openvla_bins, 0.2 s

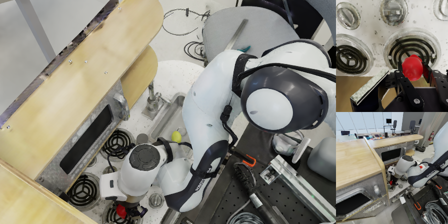R -141 309 966, -26 59 76, 78 59 -19, 39. Camera 1054, 0 -50 -86

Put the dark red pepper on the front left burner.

126 134 131 128 127 126 1
